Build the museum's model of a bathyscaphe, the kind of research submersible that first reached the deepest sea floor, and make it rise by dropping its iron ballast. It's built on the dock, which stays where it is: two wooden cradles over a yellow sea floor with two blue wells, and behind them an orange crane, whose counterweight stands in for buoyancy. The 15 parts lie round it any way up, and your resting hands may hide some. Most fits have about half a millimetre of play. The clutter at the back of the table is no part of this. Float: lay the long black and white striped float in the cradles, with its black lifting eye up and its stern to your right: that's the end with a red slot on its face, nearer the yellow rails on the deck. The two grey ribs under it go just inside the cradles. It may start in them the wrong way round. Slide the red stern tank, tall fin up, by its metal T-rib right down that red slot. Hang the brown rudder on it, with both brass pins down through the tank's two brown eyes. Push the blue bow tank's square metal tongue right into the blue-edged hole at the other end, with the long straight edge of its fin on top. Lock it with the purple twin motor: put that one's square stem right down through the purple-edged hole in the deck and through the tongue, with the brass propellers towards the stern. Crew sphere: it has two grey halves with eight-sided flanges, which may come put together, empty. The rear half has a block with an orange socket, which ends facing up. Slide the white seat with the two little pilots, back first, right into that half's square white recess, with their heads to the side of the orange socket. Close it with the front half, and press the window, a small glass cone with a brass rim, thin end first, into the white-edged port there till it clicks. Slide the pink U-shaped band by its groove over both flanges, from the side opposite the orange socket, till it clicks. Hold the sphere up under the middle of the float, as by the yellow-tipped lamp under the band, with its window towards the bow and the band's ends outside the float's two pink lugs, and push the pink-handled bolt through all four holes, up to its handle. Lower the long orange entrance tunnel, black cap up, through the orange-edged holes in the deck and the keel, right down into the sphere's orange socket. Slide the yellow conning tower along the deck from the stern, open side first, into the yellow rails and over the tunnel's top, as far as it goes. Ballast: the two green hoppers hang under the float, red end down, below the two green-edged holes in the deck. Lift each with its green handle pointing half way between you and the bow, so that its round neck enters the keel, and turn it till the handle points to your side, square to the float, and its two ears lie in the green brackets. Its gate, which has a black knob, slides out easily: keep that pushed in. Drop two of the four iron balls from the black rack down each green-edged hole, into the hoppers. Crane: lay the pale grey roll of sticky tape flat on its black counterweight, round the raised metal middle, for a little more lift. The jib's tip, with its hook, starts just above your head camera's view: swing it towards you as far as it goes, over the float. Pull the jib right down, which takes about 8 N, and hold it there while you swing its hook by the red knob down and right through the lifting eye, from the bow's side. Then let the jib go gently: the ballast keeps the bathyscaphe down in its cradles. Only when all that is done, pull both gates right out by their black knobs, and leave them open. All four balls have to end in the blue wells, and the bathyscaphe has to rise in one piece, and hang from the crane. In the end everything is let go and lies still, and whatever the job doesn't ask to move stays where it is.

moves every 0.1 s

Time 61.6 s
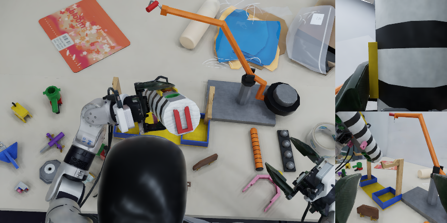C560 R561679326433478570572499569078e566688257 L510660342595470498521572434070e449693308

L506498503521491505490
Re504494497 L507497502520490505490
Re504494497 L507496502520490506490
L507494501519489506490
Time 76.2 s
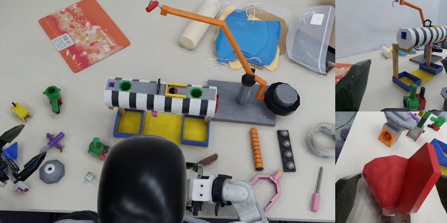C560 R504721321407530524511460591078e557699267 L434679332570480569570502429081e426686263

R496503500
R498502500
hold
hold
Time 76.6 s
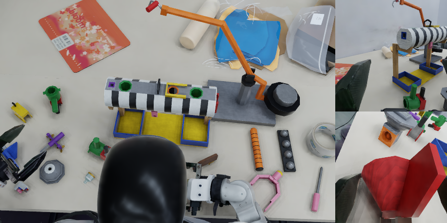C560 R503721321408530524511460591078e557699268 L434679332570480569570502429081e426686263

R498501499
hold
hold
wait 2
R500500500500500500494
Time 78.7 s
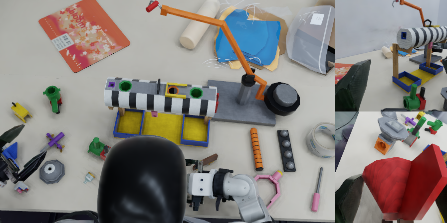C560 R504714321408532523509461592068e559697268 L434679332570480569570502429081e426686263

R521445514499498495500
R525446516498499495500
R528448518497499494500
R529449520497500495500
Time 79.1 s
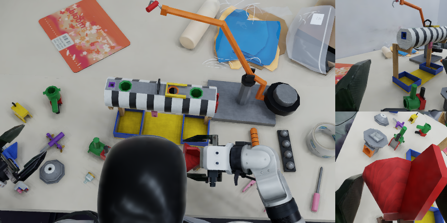C560 R514693328411541519502461592068e568689279 L434679332570480569570502429081e426686263

R530450522498501495500
R531451524498503495500
R529453525498504496500e515456524
R528454525498504497500e512453521
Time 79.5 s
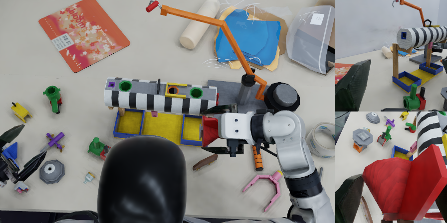C560 R523676336415548520501462593068e573676291 L434679332570480569570502429081e426686263

R527455527498504498500
R526454529500504500500
R526470532501506501500
R525486533502507502500e497482511
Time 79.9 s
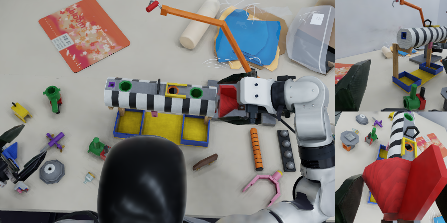C560 R530663345416549522502462592068e574665298 L434679332570480569570502429081e426686263

R521496528502507502500e498487506
R513503519503505503500
R506508512504503503500
R503508508505502503500
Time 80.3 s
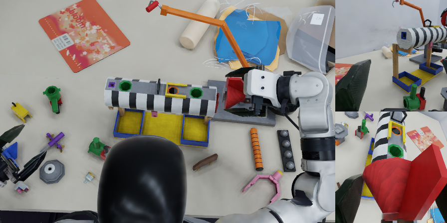C560 R534667352416547527509462592068e573664299 L434679332570480569570502429081e426686263

R503504507505502502500e503499496
R504501506505502502500e503495496
R501498505504501502500
R498497506503501502500
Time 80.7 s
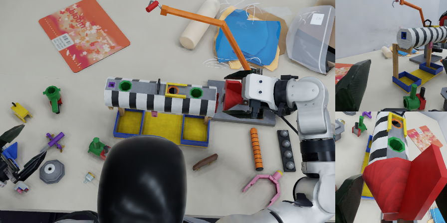C560 R534671354416546529510461591068e573664298 L434679332570480569570502429081e426686263

R498495507503501501500
R498495507503501501500
R500495507503502501500
R501494505503502501500
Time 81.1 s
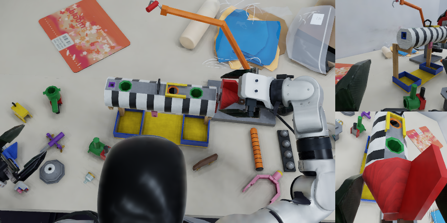C560 R532672355415545529510461591068e573665299 L434679332570480569570502429081e426686263

R502493504503501500500e502494499
R503493503503501500500e502494499
R503493502
R503493502502502501500
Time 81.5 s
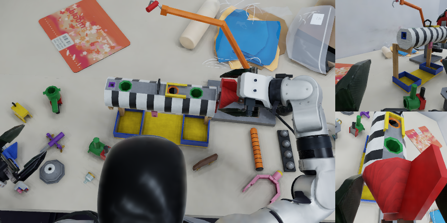C560 R532672356416545529510460591068e573664300 L434679332570480569570502429081e426686263

R503493501
R503493501
R502494501
R501496501
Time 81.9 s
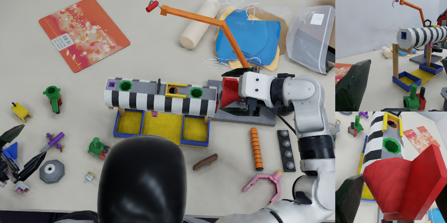C560 R533671356416545530511459591068e573664299 L434679332570480569570502429081e426686263

R501497501
R500498501
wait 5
R499501500
R498502499500499501500
R497502499
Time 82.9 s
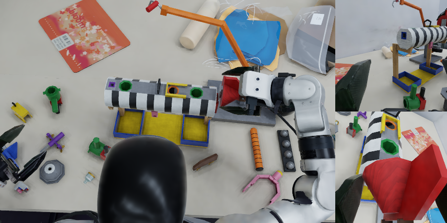C560 R533671356416544531511458590068e573663299 L434679332570480569570502429081e426686263

R497502499
R497503499
R497504499
R498505500
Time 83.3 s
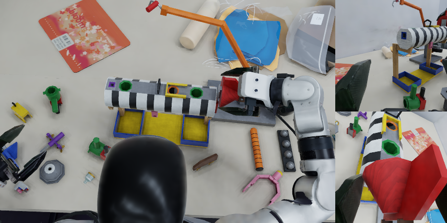C560 R532671356416544531511458590068e573664299 L434679332570480569570502429081e426686263

R499505500e501497498
R499505500e502496498
R500506500
R499505500
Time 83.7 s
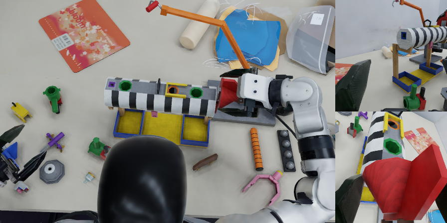C560 R532672356415544530511458590068e574663299 L434679332570480569570502429081e426686263

R500504500
R500505500
R500505500
R500504500
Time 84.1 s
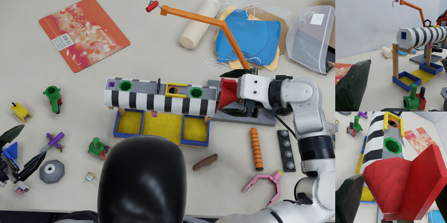C560 R532672356415543531511458590068e574663298 L434679332570480569570502429081e426686263

R500504500
R500504500
R500504500
R500503500
R500502500
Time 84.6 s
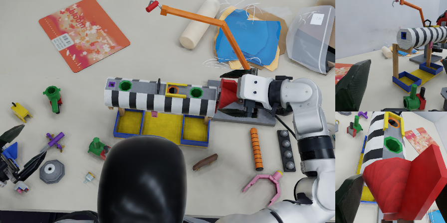C560 R532673356415543531511458590068e574663298 L434679332570480569570502429081e426686263

R500502500
hold
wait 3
R500502500500500500509
R500505500
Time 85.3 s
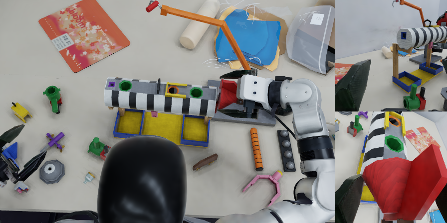C560 R532674356415544530511459590068e573664298 L434679332570480569570502429081e426686263

R500506500
R500506500
R500506500
R500506500
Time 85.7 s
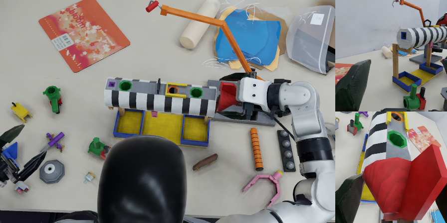C560 R532676356415543531511459590068e573665298 L434679332570480569570502429081e426686263

R500506500
R500506500
R500506500
R500506500
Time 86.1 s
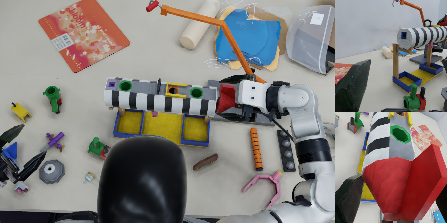C560 R532678356415543530511459590068e573666298 L434679332570480569570502429081e426686263

R500506500
R500506500
R500506500
R500506500
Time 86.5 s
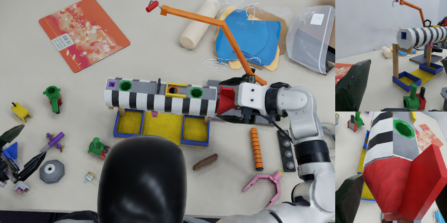C560 R532680356415543530511459590068e573667298 L434679332570480569570502429081e426686263

R500505500
R500503500
R500502500e501496499
R500503500
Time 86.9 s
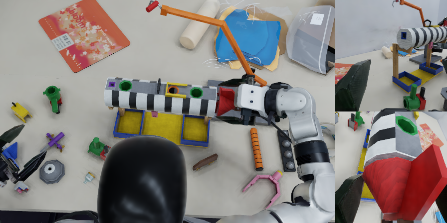C560 R532681356415543530511458590068e573667298 L434679332570480569570502429081e426686263

R500502499
hold
hold
hold
hold
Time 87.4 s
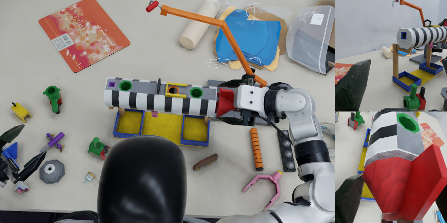C560 R532682356415544531511458590068e573666298 L434679332570480569570502429081e426686263

R500499500500500501514
R500499500500500500513
R500500500500500500507
hold
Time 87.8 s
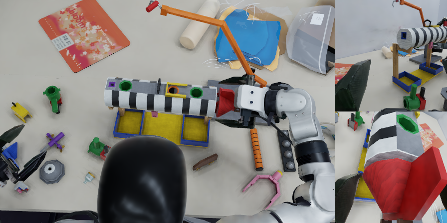C560 R532682356415543531511458590080e574666297 L434679332570480569570502429081e426686263

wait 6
R511492495
R522485491
R520477490505497496500
R510474491510493492500
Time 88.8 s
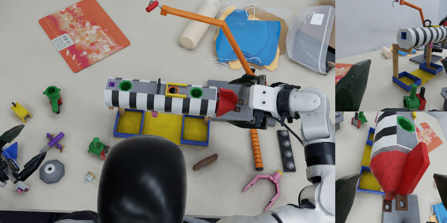C560 R538677353416546530508456590080e575663295 L434679332570480569570502429081e426686263

R500477491514490489500
R495482491515489487500
R493490491515488486500
R494494491515489485500
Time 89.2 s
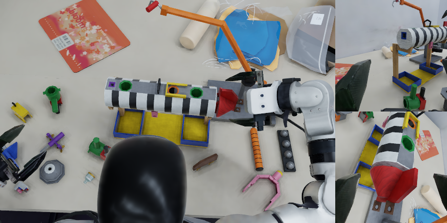C560 R537671350420553527489442581080e575659295 L434679332570480569570502429081e426686263

R495499492515489485500e502489496
R494502492516489485500
R494508492515488486500
R494512491514488487500
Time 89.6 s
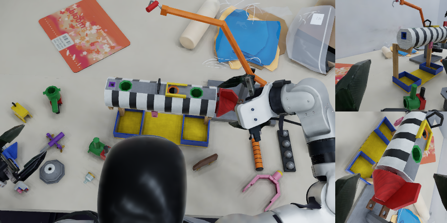C560 R535672348425561527470433568080e576657294 L434679332570480569570502429081e426686263

R496514492515489486500
R496515492515489486500
R496515493516489486500
R496516493516489486500
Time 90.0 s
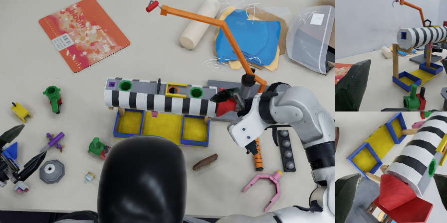C560 R533678345433569528448430548080e577657292 L434679332570480569570502429081e426686263

R497517492516489486500
R497518492516489486500
R498519493516489486500
R498519493516489485500
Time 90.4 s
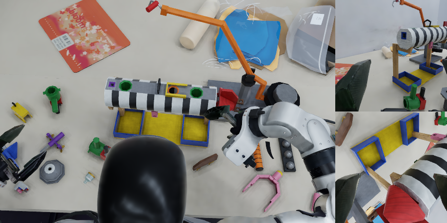C560 R533685342441574532431433527080e578656289 L434679332570480569570502429081e426686263

R499519493516489485500
R499519493516489485500
R499518494516489486500
R500517494516489486500
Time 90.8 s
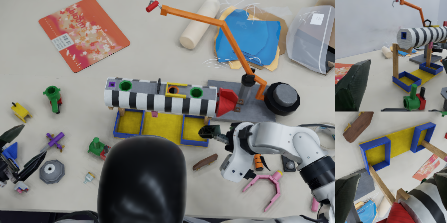C560 R532692339449578537418444506080e578657286 L434679332570480569570502429081e426686263

R501517495517490485500
R501517495517490485500
R500516495517489486500
R500516495517489486500
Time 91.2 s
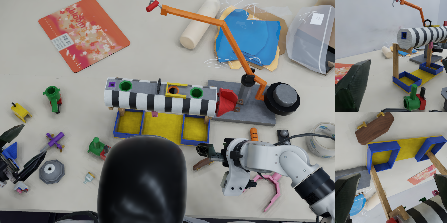C560 R532699336458579545410460485080e579659282 L434679332570480569570502429081e426686263

R501517495517489486500
R502517495517489486500
R503520495517489485500
R503521495516490486500
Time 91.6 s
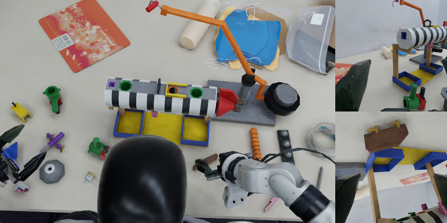C560 R532705334463576554408479467080e579665278 L434679332570480569570502429081e426686263

R502515496511493490500
R502515497508495492500
R502515496505496494500
R501517495504496494500
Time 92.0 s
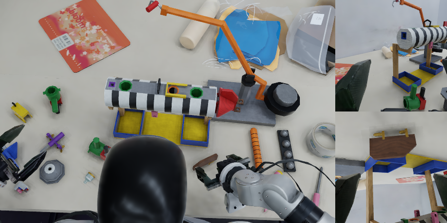C560 R533709333467573560409491460080e579670274 L434679332570480569570502429081e426686263

R501515495503496495500
R501513495503497496500
R501512495502497497500
R500511496502497497500
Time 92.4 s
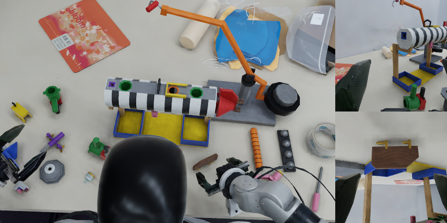C560 R533713333468572562410497457080e578672272 L434679332570480569570502429081e426686263

R499511496502497497500
R499510496501498498500
R499507496
R499504496
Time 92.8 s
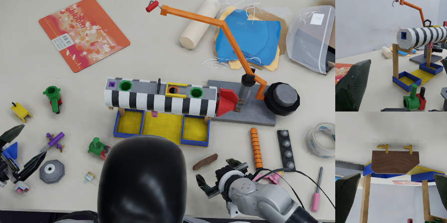C560 R533715332468571562411500455080e578673272 L434679332570480569570502429081e426686263

R499503496
R499503497
R499503497
R499503497
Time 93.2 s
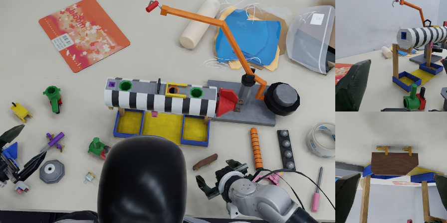C560 R533715332468572562411499455080e577674271 L434679332570480569570502429081e426686263

R499502498
hold
hold
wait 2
R498504505
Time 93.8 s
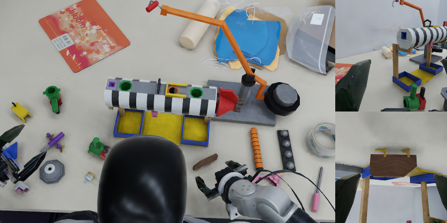C560 R533715332468572562411499455080e577674272 L434679332570480569570502429081e426686263

R496508509
R496514512500501499500
R497516510
R500512506
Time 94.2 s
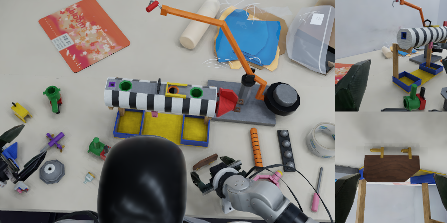C560 R530718336467570563411498455080e575679275 L434679332570480569570502429081e426686263

R501511505e501498508
R500509505e501496509
R499508506
R500506503
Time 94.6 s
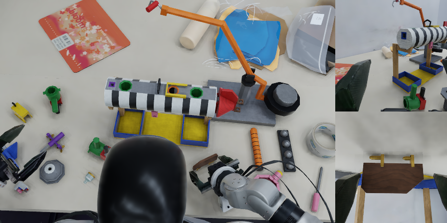C560 R530722337468571562411499454080e575679278 L434679332570480569570502429081e426686263

R500505504
R499505505
R499505506e501496509
R499505506e502494509
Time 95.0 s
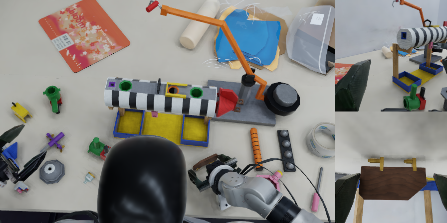C560 R529723339468571563411500454080e575680280 L434679332570480569570502429081e426686263

R500504503
R500504500
hold
hold
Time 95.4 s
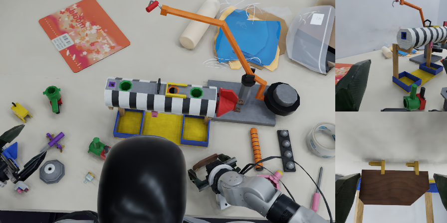C560 R529724339468572562411500455080e575679281 L434679332570480569570502429081e426686263

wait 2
R500499500500500501494
R500499500500500501494
R501499500501500501488
R501499501501500500488
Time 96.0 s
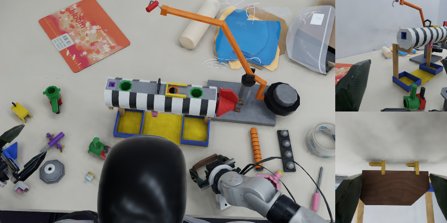C560 R529724339468571562411499455070e575679281 L434679332570480569570502429081e426686263

R501499501501500499488
R501500501500500499488
R501500500500500499494
R500500500500500500494
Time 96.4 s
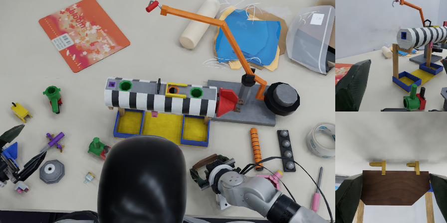C560 R529724339468571562411499455069e575679281 L434679332570480569570502429081e426686263

R500500500500500500494
R500500500500500500504
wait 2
R500487498
R500475495499501501500
R499479489494503507500
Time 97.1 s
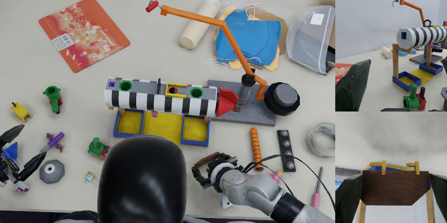C560 R530720339469571563410500455070e576676281 L434679332570480569570502429081e426686263

R497489485489506513500
R498496485487508517500
R496497486488508518500
R497495489489509519500
